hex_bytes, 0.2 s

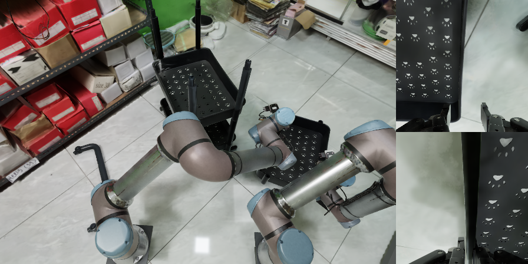R 718 1131 538, 27 77 58, -91 0 41, 11. L 409 969 688, 18 86 47, -94 1 34, 44. Camera 1209, 0 83 55, 100 0 0

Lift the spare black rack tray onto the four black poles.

7FB7FD802800800800FFF89F7D39DE82C7688517F1
